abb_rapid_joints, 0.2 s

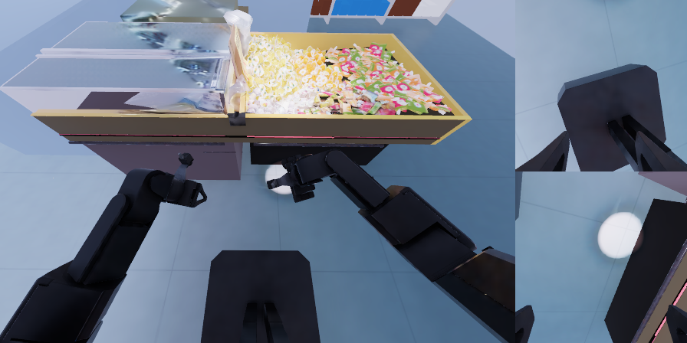R joints -24 22 42 -94 -9 66 74, 482 -103 221, 29 5 -96, 91 29 29, 99. L joints -5 -28 -11 116 41 10 -88, 402 210 265, 16 -32 -93, -24 -93 27, 50. Torso joints 11. Base. Camera 216 25 747, 50 0 -87, 1 -100 1
T_ROB_R: MoveAbsJ [-24.1,21.9,42.1,-94.5,-8.7,65.6,73.8], vmax, fine, tool0;
T_ROB_R: g_MoveTo 98.8;
T_ROB_L: MoveAbsJ [-5.0,-27.7,-10.9,116.4,40.7,10.4,-87.8], vmax, fine, tool0;
T_ROB_L: g_MoveTo 50.0;
Set_torso [11.2];
Set_base [0.0,0.0,0.0];

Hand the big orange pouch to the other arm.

T_ROB_L: g_MoveTo 50.3;
Set_base [9.9,-2.2,-0.2];
